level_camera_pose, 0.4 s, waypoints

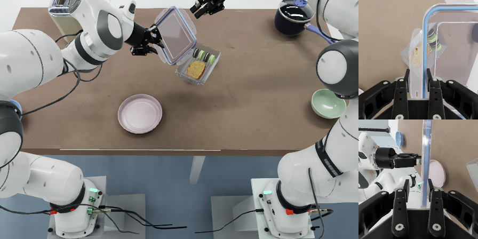R 62 595 711, -78 52 -35, 48 85 22, 33. L -74 714 656, 58 78 24, 71 -63 30, 30. Camera 911, 1 89 45, 100 -1 0
R515649428422552465548585522033 L481679414558578524571437530030

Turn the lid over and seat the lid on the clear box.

R513651426423553465549585522034 L480678412559577525570436531000
